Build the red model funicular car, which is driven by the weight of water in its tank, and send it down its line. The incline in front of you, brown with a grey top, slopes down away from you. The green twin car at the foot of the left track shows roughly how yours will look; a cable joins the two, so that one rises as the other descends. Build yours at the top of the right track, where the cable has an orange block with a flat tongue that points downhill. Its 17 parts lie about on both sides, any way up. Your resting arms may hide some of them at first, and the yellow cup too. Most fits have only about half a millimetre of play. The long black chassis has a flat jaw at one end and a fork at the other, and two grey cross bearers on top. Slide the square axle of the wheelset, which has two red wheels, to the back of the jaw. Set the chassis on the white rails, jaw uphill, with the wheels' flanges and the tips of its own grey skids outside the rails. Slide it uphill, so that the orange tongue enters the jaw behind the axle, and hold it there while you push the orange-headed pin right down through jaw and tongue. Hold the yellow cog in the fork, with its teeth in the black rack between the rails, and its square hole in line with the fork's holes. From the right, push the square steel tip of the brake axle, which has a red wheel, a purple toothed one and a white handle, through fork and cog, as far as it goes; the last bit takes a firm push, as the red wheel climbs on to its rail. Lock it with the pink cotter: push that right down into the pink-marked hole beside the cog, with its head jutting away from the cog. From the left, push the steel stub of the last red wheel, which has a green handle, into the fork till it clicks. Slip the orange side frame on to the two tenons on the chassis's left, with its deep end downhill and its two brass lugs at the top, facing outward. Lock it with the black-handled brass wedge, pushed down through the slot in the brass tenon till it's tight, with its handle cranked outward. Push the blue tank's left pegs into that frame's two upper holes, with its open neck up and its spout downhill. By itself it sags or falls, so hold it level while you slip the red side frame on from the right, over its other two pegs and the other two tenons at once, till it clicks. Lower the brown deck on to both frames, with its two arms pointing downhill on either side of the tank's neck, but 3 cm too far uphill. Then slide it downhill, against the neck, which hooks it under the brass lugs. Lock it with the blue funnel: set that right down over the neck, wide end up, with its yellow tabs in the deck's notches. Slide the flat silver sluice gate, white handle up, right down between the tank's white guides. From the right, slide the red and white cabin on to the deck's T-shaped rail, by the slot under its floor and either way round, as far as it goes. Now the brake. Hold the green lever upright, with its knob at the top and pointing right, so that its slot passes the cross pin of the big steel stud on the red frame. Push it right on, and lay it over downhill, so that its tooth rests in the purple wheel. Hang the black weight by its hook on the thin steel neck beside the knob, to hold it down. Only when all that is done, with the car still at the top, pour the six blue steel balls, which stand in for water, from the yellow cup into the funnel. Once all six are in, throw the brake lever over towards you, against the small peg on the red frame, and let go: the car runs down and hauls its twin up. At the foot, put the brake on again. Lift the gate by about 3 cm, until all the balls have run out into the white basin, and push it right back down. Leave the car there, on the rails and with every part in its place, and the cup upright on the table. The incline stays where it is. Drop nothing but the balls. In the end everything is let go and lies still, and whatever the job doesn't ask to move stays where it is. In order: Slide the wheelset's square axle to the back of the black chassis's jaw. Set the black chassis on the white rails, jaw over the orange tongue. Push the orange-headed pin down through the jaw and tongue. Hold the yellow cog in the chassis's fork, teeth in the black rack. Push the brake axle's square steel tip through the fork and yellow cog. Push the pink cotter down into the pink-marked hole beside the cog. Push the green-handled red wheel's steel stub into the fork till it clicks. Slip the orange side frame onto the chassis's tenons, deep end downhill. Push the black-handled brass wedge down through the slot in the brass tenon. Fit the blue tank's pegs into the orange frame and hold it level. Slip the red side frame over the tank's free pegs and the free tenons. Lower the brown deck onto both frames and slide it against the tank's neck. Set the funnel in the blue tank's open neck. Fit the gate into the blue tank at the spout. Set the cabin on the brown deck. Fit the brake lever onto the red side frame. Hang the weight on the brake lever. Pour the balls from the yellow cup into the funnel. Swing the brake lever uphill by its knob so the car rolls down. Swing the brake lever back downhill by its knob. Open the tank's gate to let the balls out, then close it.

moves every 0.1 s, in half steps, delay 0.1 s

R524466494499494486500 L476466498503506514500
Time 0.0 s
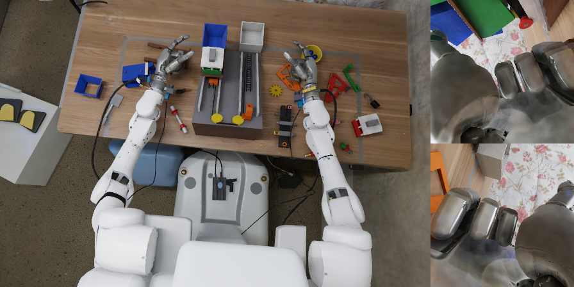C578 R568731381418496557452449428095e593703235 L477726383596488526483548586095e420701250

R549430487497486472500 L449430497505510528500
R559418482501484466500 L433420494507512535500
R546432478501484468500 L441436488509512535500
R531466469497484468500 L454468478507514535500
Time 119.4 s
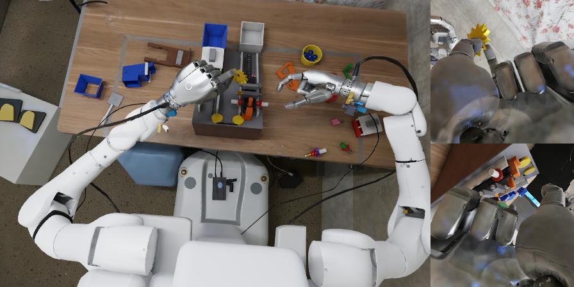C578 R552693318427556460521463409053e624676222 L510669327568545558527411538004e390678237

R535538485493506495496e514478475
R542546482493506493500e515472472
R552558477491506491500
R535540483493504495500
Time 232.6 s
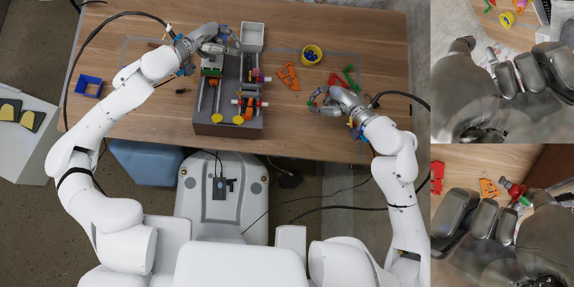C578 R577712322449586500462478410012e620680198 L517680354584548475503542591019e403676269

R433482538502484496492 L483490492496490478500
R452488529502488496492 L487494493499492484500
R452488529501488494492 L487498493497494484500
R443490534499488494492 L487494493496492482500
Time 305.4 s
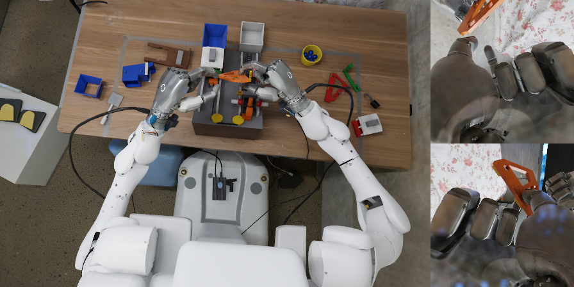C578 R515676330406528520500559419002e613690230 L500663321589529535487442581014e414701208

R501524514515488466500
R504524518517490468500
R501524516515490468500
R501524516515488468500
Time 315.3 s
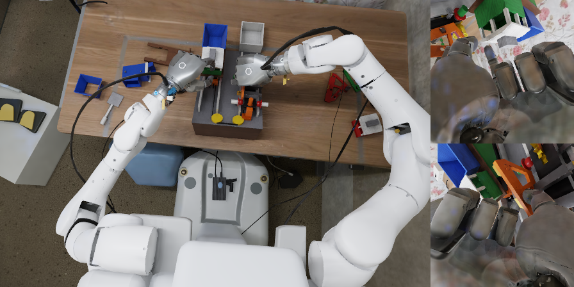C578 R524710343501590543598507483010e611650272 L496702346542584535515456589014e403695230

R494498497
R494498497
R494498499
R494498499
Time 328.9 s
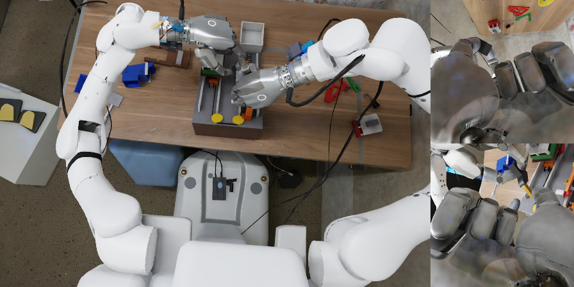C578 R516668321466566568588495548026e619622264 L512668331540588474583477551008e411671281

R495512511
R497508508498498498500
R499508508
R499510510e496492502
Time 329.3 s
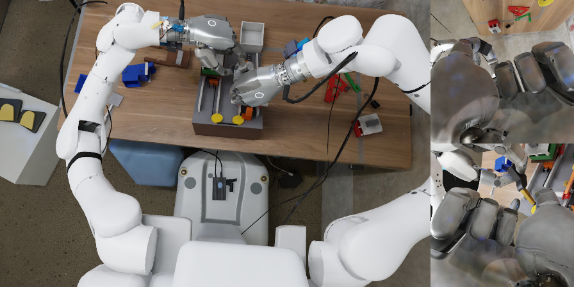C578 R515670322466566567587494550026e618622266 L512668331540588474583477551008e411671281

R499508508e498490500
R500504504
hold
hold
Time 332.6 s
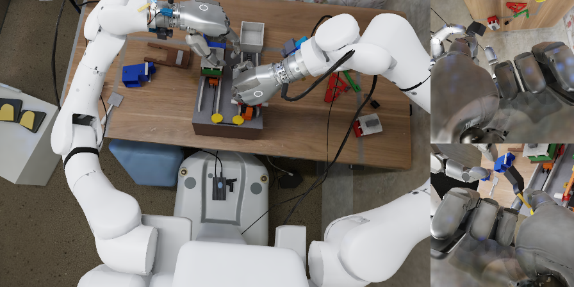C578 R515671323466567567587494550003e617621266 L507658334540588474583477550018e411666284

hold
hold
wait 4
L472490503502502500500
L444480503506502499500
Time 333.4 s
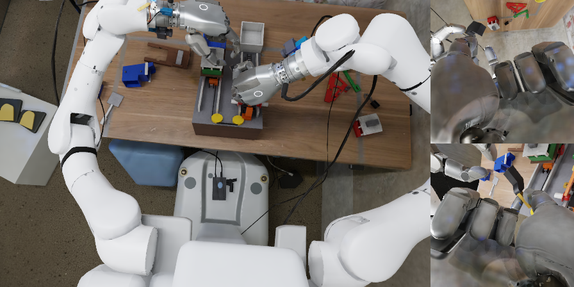C578 R515671323466567567587494550003e617621266 L507658334540588474584477550018e409664284

L427474509508498499500
L451482509e469470489
R524480498498500502500 L466492503512500497505e473476487
R546460496499500506500 L469498495520502496505
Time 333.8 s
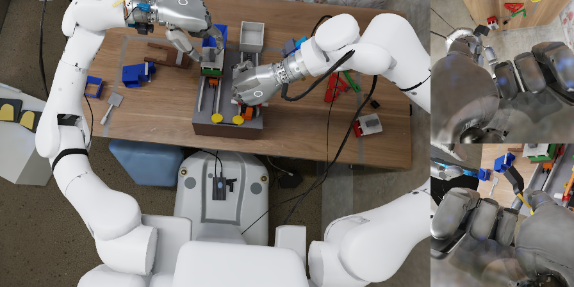C578 R516671323466567566587495550003e618621266 L496654334541588478583473548019e405661282

R556446501499502506500 L463496493524502496500
R534464501 L476500496514500499500
R528468503496502516500 L481502492520502496500
R534466501489502529500 L483502488529504493500
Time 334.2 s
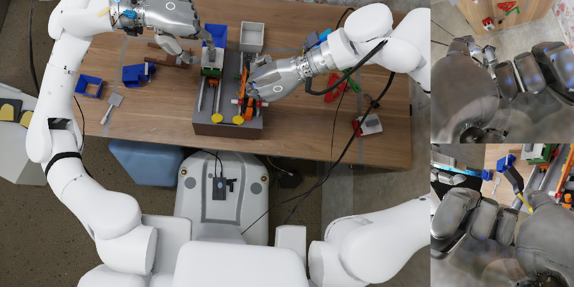C578 R524663322463566565587500550003e622620259 L491653333543590490583464543021e401660279

R537472507485508534500 L482504484535504491500
R525482506483508534500 L484506483535504491500
R516490504481508534500 L488508481535504491505
R515494505481510534500 L492508481535504491505
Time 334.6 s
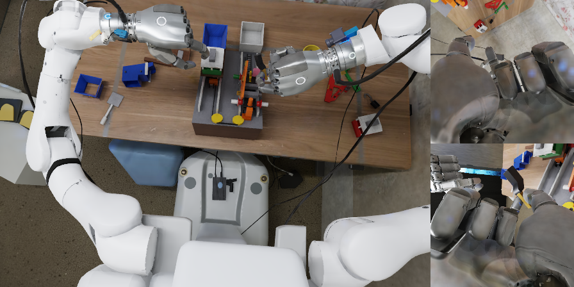C578 R529657322450563560586525545003e626624252 L488653331548587511582451530022e400664275

R514498503481512532500 L496508478535504489500
R512498503479512530500 L500506480535506489500
R510500503477514528500 L502508480535506489500
R508500503477514528500 L504506480537504488500
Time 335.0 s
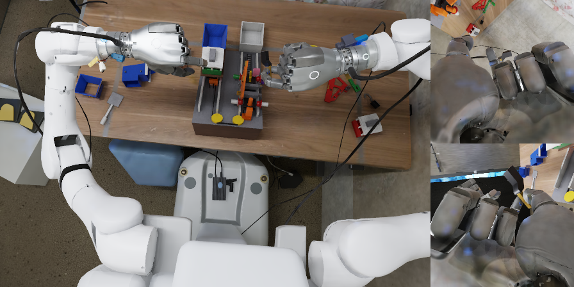C578 R531655323441558556580549533003e629629247 L487655327553579530580441513025e402672271

R509502505477516528500 L506508479537504488500
R509504505476516526500 L504514476541506490500e458502440
R508506503476516524500 L509520469545508490505e482530441
R504504500474514525500 L517522466547508490505e507554445
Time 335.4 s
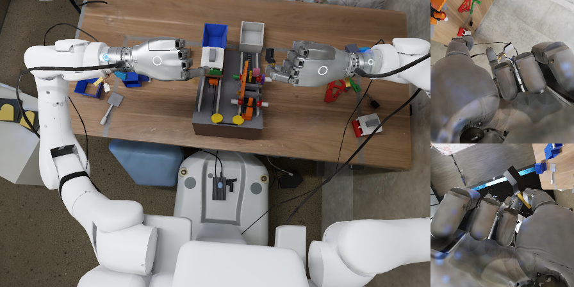C578 R533653324436555554571569515003e630632242 L489657325559567546576435497026e401676265

R502506500472514523500 L533524465545508488500e538580452
R502506500472516521500 L549524463541506486500
R502506500477514516500e506518475 L563522470523504490500
R502506498481510514500e504516482 L570520475509504493500e509524471
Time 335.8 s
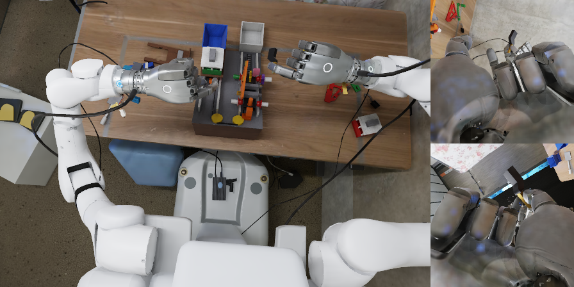C578 R534653324433554551559581492003e632635237 L497662319565546560571434474029e406688257

R500504498481510514500 L571526485506502497500e490504477
R500504500487506509500 L547530488
R500504500483508510500 L521518492
R500500500475512516500 L504504500e471480489
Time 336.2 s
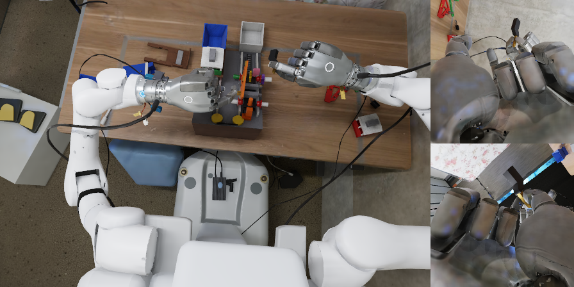C578 R534653325431554548551584479003e632637234 L507666317566544561570434472029e406690254

R500502500469514517500 Le465472487
R500506498469516517500 L498508500
R500506496465516517500e498544456 L500508498
R500506496460518520500e498538454
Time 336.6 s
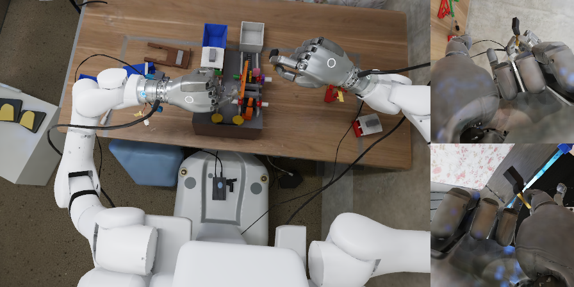C578 R534652325429555545542584464003e632641231 L507666318566544561570434472029e402687253

R500506496456518520500e497532452 Le481484494
R500506496454516520500e498526454 Le479482492
R500506496454514520500 L500504500
R500506496459512516500
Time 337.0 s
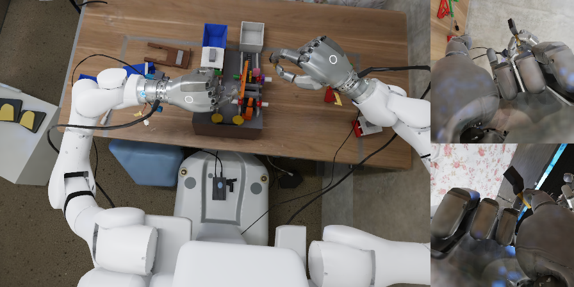C578 R534652326427557538526575439003e632646224 L507666318566544561570434472029e400685252

R498508496465510511500e499526470
R498506498467508511500e497548470
R498500498465508515500
R498496500465506515500
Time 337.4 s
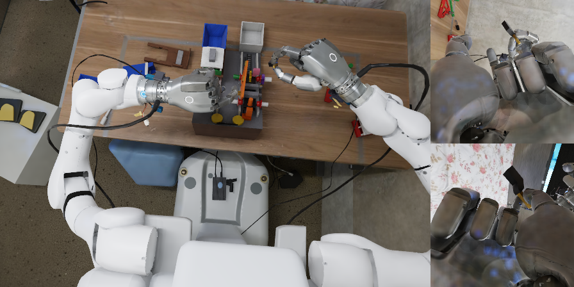C578 R534653326424558528515558420003e631651218 L507666318566544561570434472029e400685252

R498500500465506513500 Le491492495
R498502502465506511500e495542486 Le489492495
R496500500465504511500e493550491
R494492501467502513500
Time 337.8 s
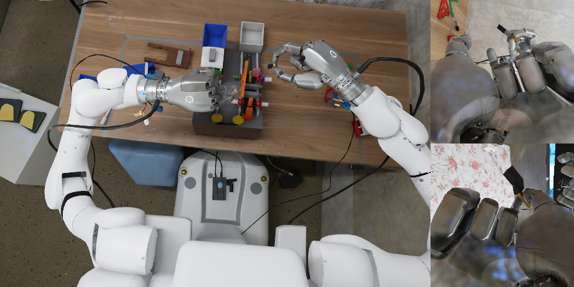C578 R534653326419557516507536407003e631655216 L507666318566544561570434472029e399684252

R496492500467502513500
R498496502467502511500e495522507
R496500502467500511500e493530511
R494494503465500513500
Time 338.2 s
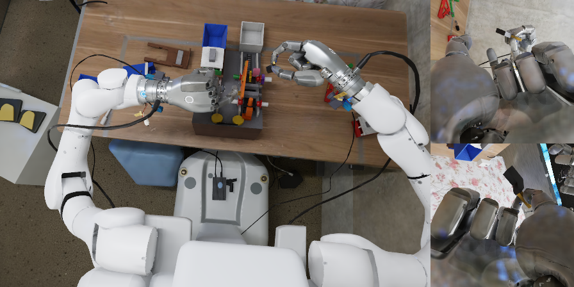C578 R534653326415552503504512401003e630658216 L507666318566544561570434472029e399684252

R494496503465498513500
R496500504467498513500e496514522
R499504506467498513500e492526525
R497500506465496513500
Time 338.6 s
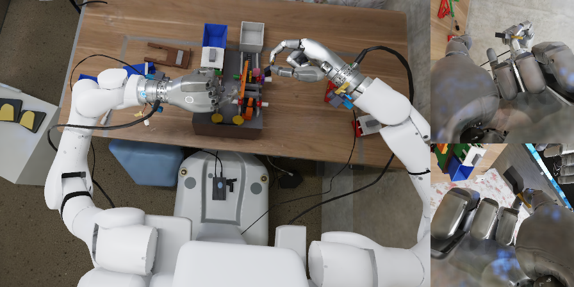C578 R533653327410542490505487401003e630660219 L507666318566544561570434472029e399684252

R497498506467496513500
R499502508467496513500e493514531
R497504506465494515500e489526533
R495500507465494517500
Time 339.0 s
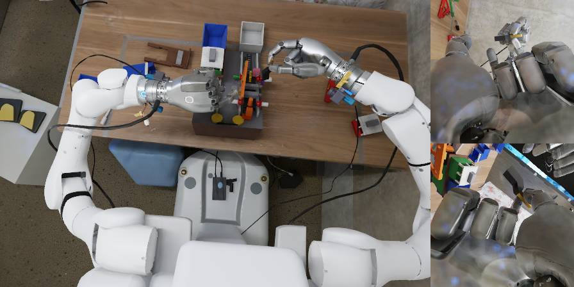C578 R532654327407529478511464407003e629662225 L507666318566544561570434472029e399684252

R495498507467494517500
R495502507467492517500
R495506507467492517500
R495506509467492517500
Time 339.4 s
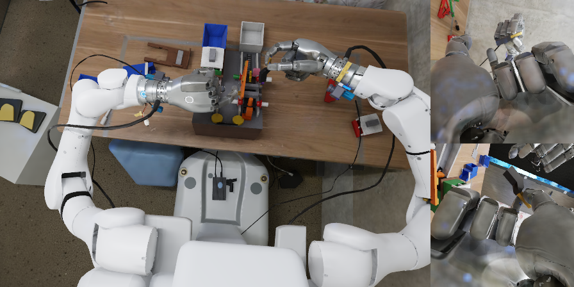C578 R531654327406511468521445419003e628664231 L507666318566544561570434472029e399684252

R493506507470490519500
R491506507470490521500
R491508507468490521500
R491510507468490519500
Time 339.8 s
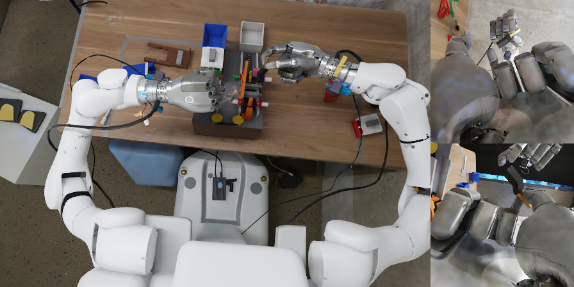C578 R529655328408490461535433435003e625667237 L507666318566544561570434472029e399684252

R489512507470488521500
R487512507472488523500
R483516508470488523500
R480518506470488523500
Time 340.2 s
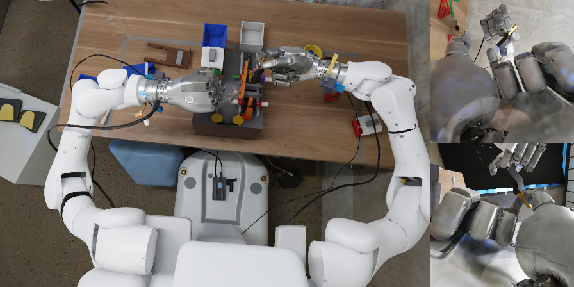C578 R527656329415468458551428453003e621672243 L507666318566544561570434472029e399684252

R472526507472488525500
R467532507472488525500
R464536505481492516500
R466534505491496507500
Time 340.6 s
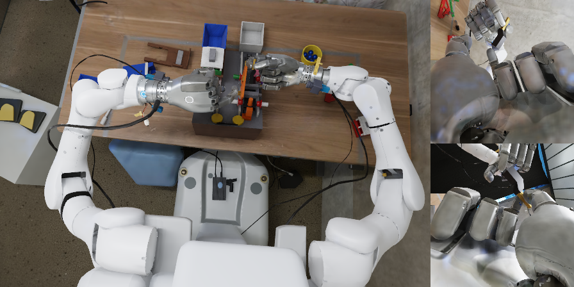C578 R522661330425447459565430471003e615678247 L507666318566544561570434472029e399684252

R472526505
R476522502496498502500
R480516502
R484514501
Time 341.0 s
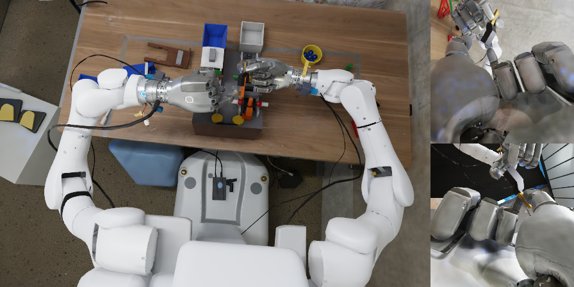C578 R517665331428444460568431474003e612682249 L507666318566544561570434472029e399684252

R486514501498500502500
R486514501
R484516501
R486514501498500500500
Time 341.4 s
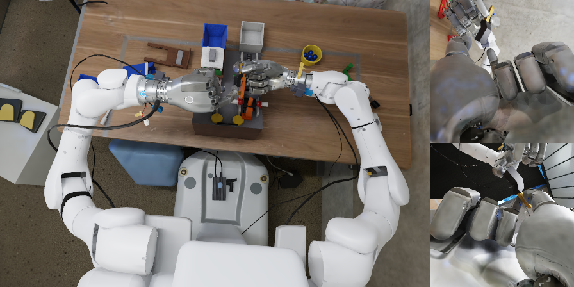C578 R515667331428443460569432475003e610683249 L507666318566544561570434472029e399684252

R492510501
R496506500
R496504500
R496502500
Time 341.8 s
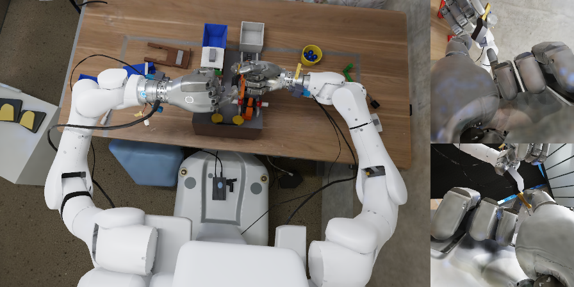C578 R514668331428442461569432475003e610684249 L507666318566544561570434472029e399684252

R496502500
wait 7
L509506507
L515510515502502500500
L516510517
L515504515
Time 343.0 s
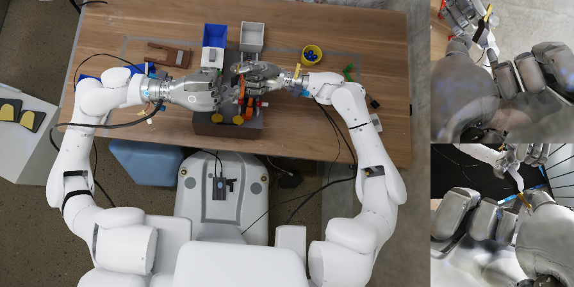C578 R513668331428442461569432475003e609684249 L508668319566544561570435471029e400684253

L513504511502500502500
L511504511
L509504513
L507502511
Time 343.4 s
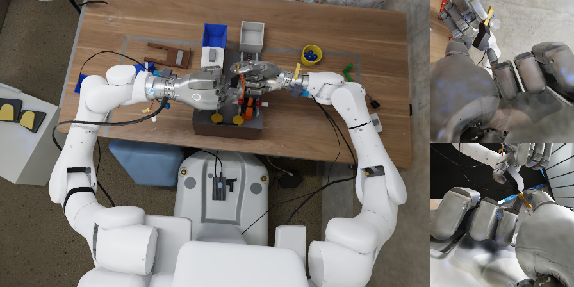C578 R513668331428442461569432475003e609684250 L511669321566544561570435470029e401685256

L507502509
L509502509
L505502508
L503500506
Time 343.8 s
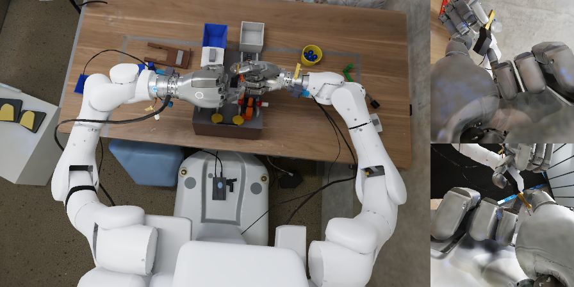C578 R513669331428442461569432475003e609684250 L512670322566544561570436470029e402685257

L500498504
hold
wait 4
L500500502500500500469
L500500502500500500469
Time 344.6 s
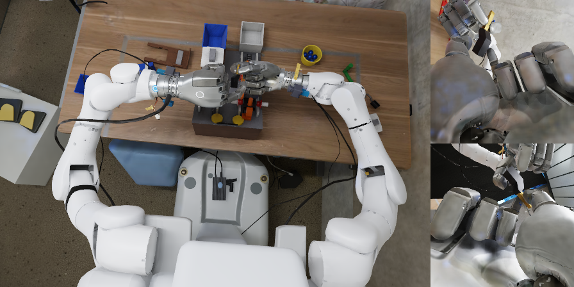C578 R513668331428442461569432475003e609684250 L512670322566544561570435470019e402685257

L500500500500500500495
L500500500500500500495
L500500500500500500495
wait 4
R500500500500500500516
R500500500500500500516
R500500500500500500510
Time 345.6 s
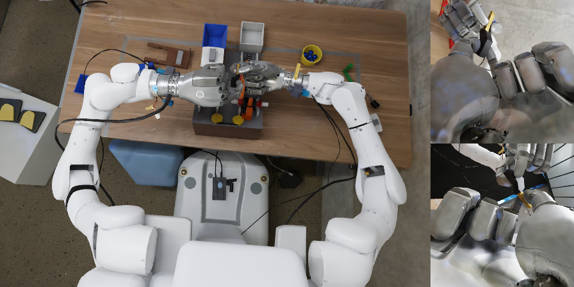C578 R513669331428442461569432475008e609684250 L512670323566544561571436470008e402685257

hold
hold
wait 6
R515510507
R525520512
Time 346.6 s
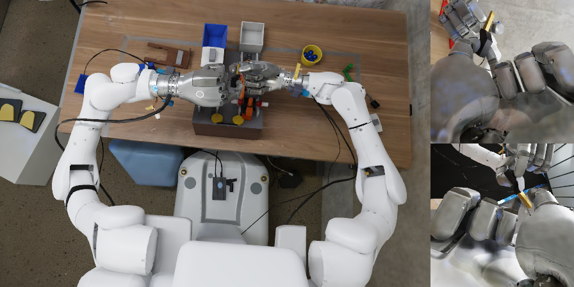C578 R514669331429442461569432475014e609684250 L512670323566544561571436470008e402685257

R528524517
R517512512
R513508509
R513508509
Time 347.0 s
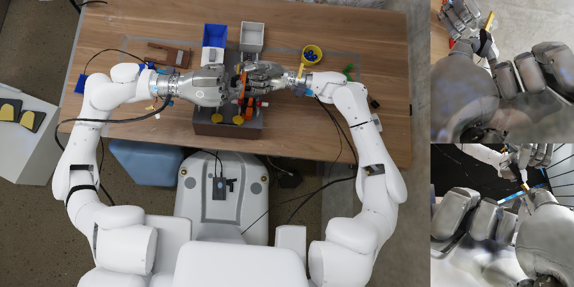C578 R517672333429442461569432475014e609684250 L512670323566544561571436470008e402685257

R515512509
R515510509
R513510507
R513510509
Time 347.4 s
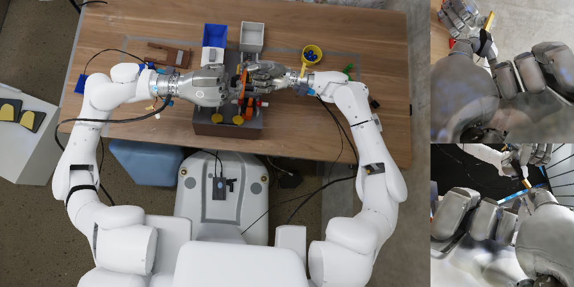C578 R520674334429442461569432475014e609683251 L512670323566544561570436470008e402685257

R513508507
R509504505
R502500502
R502500502
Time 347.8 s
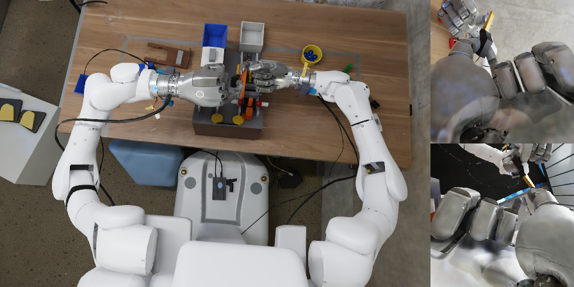C578 R521675335428442461569432475014e609683252 L512670323566544561570436470008e402685257

hold
R501502506509496491500 L484488477494498499495
R499504510517492484500 L469478453488496497495
R499496514519494486500 L465486453490496499495
R498496516521492484500 L475504472480492498495
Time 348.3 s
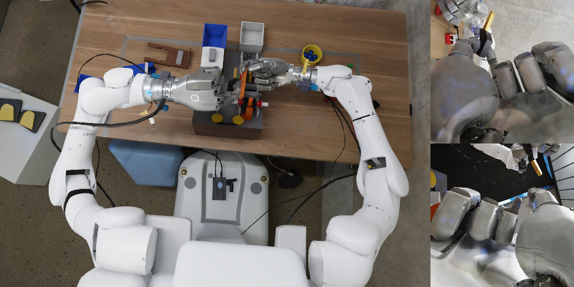C578 R521676336426450455565429473014e609680255 L509666317566545560569432474008e400685253

R495502515524490478500 L482510484469488495495
R496500518528490475500 L487518491465486493495
R496498518530488477500 L489520495463484493495
R496498518528488477500 L494524499463486493495
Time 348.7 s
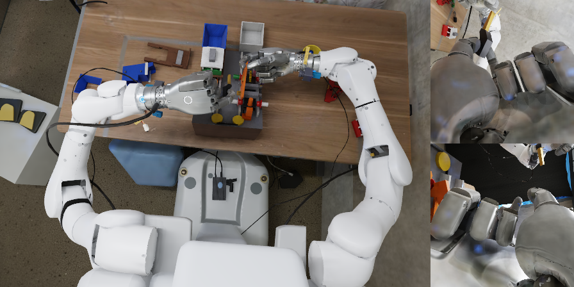C578 R520678339423470443556425464014e608674262 L506666314564553555567426494008e398686246

R496498518528488477500 L496524500463486493495
R498498518530488479500 L496524502463486493495
R496500516530488479500e495450535 L498526502463486493495
R496500516528488477500e497448532 L500526502463488493495
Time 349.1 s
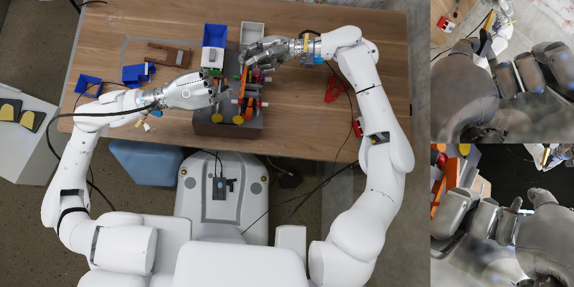C578 R520679342426495433547425453014e605667270 L505668315563562547561423520008e396686239

R500504516528488475500 L502526502463488493495
R500502516528488477500 L502526502463488493495
R495500515528486477500 L502526502463488493495
R495500515528486477500 L502526504463488493495
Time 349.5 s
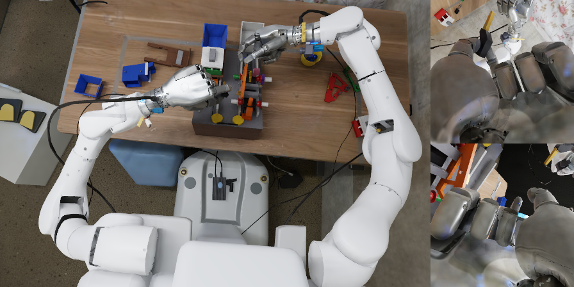C578 R519680345433520429540428443014e604659275 L505671316563569536554428544008e396687234

R495498515530486479500e496452520 L502526504465486493495
R497500514530488479500e498450516 L504524504465486493495
R500504516528488475500 L506524501463488491495
R499504514528486475500 L506524503463488491495
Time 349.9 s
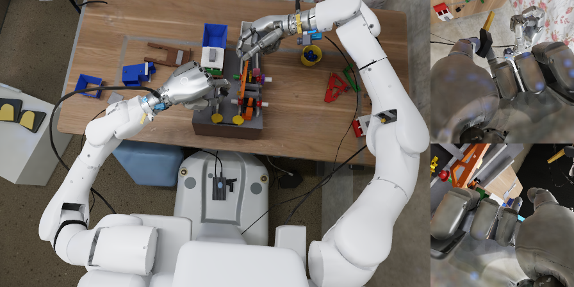C578 R518681348444544430534435432014e603652279 L506675318564573525544439565008e396688230

R495500513528486477500 L507524505463488491495
R495500513528486477500 L507522505465488491495
R493500513528486479500e497456510 L507520505465488491495
R493500513528486479500e499452508 L507520505465488491495
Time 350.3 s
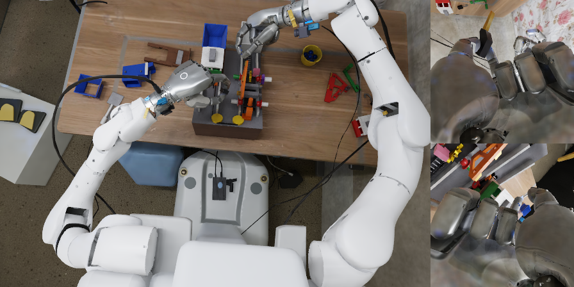C578 R518682351459565436531444423014e601646281 L506678321567573512534455583008e398690227

R501504512528486475500 L509520507465488491495
R499504512528486475500 L509522509465488491495
R495502511528486475500 L511520509465488491495
R493502509528486475500 L511518511465488491495
